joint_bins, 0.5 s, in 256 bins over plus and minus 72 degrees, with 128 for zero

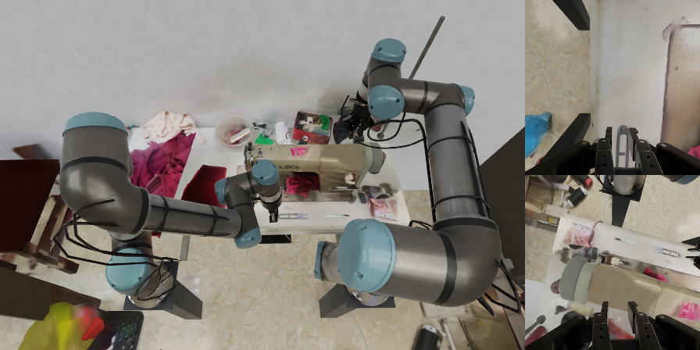R joints 79 -104 103 -90 -90 -26, 410 -319 321, 0 0 -100, -25 97 0, 30. L joints 15 -78 126 -145 -92 15, 246 -61 47, 0 -13 -99, 100 0 0, 25. Camera -200 -9 1072, 52 0 -86, -1 -100 0

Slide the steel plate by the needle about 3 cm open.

128 128 128 128 128 128 88 167 138 137 97 108 163 1
